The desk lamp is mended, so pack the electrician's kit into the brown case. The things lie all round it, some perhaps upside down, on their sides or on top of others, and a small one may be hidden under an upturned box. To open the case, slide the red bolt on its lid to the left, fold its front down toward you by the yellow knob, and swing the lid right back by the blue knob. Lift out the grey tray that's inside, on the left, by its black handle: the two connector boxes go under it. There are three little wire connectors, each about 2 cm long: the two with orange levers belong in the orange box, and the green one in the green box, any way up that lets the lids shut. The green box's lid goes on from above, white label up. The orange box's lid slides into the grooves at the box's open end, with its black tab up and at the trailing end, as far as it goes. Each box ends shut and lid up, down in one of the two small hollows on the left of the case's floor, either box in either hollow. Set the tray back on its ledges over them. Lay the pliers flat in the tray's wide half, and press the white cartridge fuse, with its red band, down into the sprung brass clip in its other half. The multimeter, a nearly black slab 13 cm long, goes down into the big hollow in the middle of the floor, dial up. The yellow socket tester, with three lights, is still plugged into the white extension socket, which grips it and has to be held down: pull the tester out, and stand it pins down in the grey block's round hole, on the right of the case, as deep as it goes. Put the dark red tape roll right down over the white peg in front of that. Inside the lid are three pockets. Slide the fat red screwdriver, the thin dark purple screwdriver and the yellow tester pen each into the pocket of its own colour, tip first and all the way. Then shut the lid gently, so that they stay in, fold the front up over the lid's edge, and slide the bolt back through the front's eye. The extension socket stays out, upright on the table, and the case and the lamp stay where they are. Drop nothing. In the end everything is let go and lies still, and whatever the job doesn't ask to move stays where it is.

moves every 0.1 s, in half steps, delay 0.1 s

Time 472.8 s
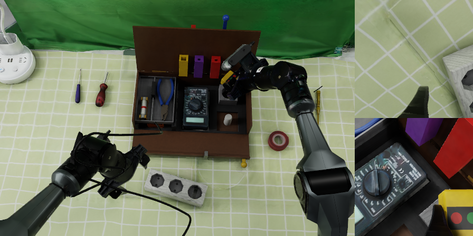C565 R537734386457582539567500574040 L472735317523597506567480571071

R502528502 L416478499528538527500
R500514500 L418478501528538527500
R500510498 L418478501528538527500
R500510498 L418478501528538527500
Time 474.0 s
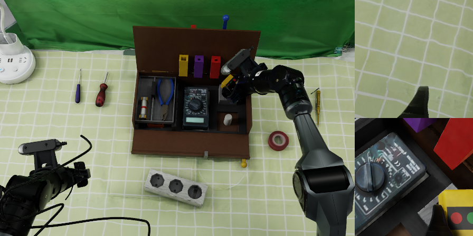C565 R538739386458582539568500574040 L435723317503590543598490515071

L460484504517522513500
L470488504515518511500
L476488503513514509500
L480490503510512507500
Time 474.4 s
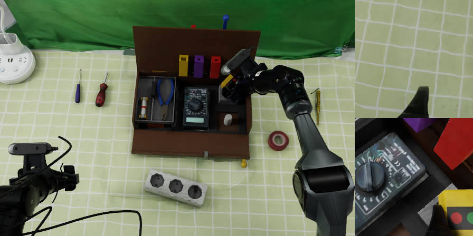C565 R538739386458582539568500574040 L429720317503587549600494504071

L482490503510512505500
L484492505510512505500
L484492505508510506500
L484492505508510506500
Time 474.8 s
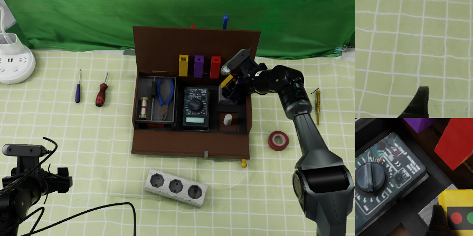C565 R537739386458582539568500574040 L426719317504585553600497499071

L486492503508508506500
L492494502506506504500
L496496504
L498498504
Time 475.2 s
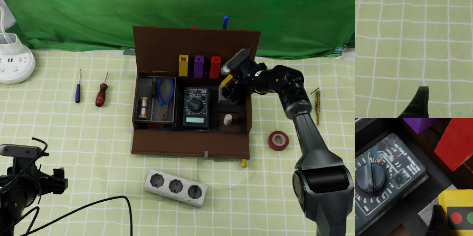C565 R537738386458582539567500574040 L425718317504583555600498495071

hold
hold
hold
hold
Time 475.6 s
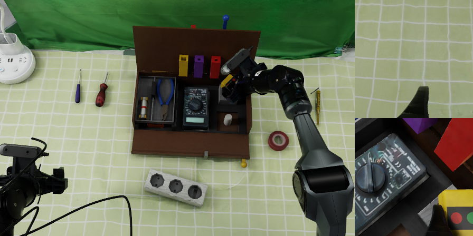C565 R537738386458582539567500574040 L425718317504583556600499494071

hold
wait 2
R500512498498500498490
R500524498
R500524498
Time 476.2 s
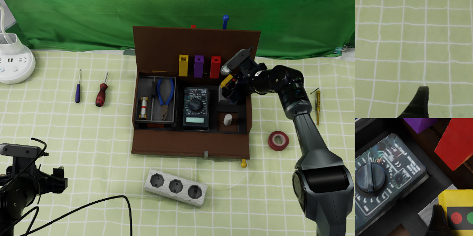C565 R537739386458582538567500574040 L424718318504583556600499494071

R500520498
R500518498
R500516498
R500516498
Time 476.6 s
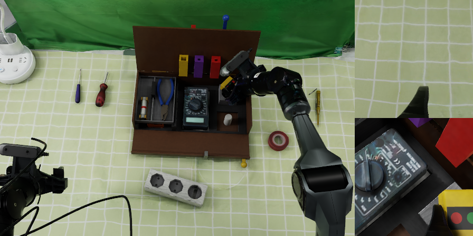C565 R537741386459583538568500573040 L424718318504583556600499494071

R500514498498502500490
R500514498
R500514498498510500490
R500516498498516500490
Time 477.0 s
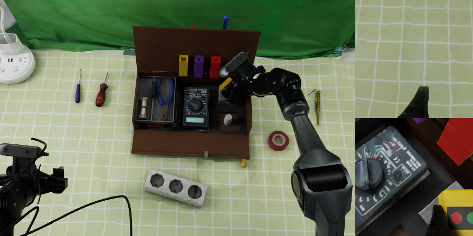C565 R537743386459583538568500573040 L424718318504583556600499494071

R502514500500520500490
R502508500502520498490
R504504500502520498490
R504500500502520500490
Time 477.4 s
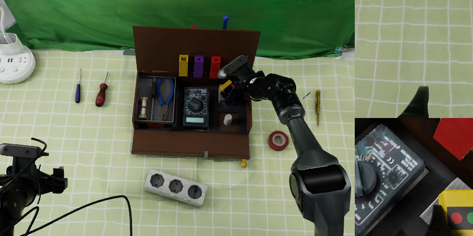C565 R537746386463583541575501566040 L424718318504583556600499494071

R504502500502514500490
R504504500502510500490
hold
hold
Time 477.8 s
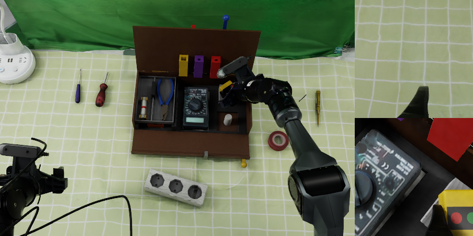C565 R537747386466583545580501560040 L424718318504583556600499494071

R502502498
hold
hold
hold
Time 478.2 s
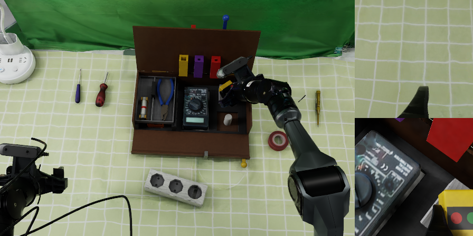C565 R537747386467583545581500559040 L424718318504583556600499494071

hold
hold
hold
R500500498498500500514
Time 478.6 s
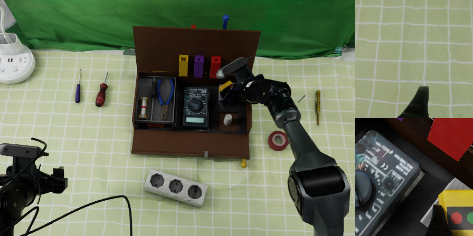C565 R537747386467583545581500559040 L424718318504583556600499494071

R500500498498500500514
R500502498498500500509
hold
hold
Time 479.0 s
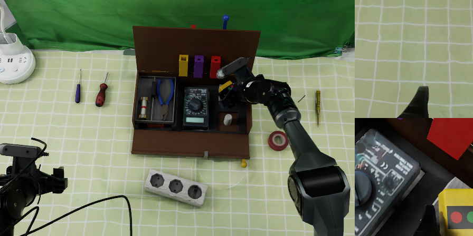C565 R537747386467583545581500559052 L424718318504583556600499494071

hold
R504488498
R508476494
R513456487
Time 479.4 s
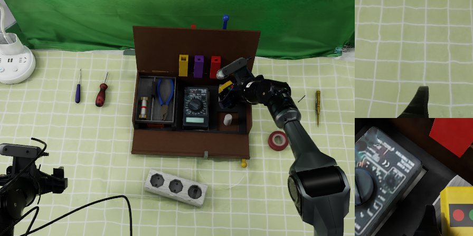C565 R537747385467583544581501559052 L424718318504583556600499494071

R519440483
R523440481
R523448479
R517470485
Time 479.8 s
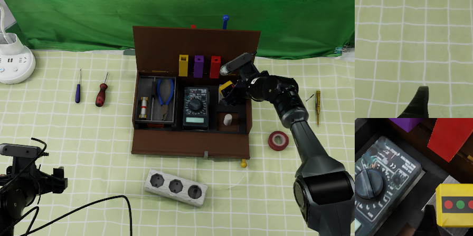C565 R539737383467583545580500560052 L424718318504583556600499494071

R514490491
R510502497
R510504499
R508504500
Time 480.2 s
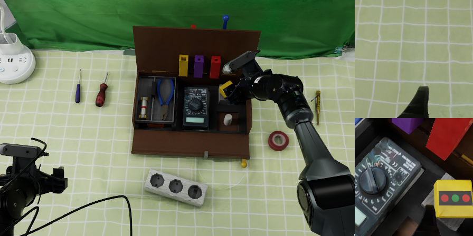C565 R540734382467583545580500560052 L424718318504583556600499494071

R508504500
R508502500
R506502500
hold
hold
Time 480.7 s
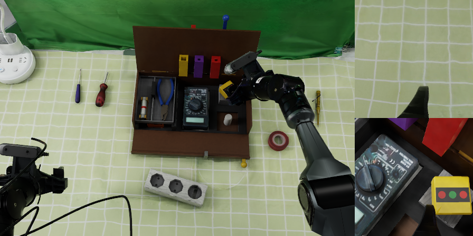C565 R541734381467583545581500559052 L424718318504583556600499494071

hold
hold
R521500479496512498525
R542502458492526496525
R557502445490536497512
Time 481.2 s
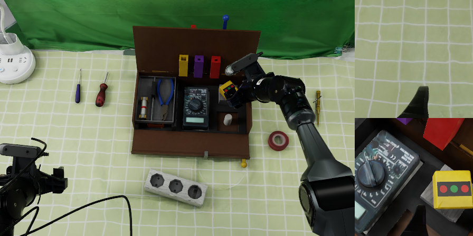C565 R542735379469584544583502556070 L424718318504583556600499494071

R563500444490540497500
R552498459492532498500
R552500457492532498500
R555500453492534496500
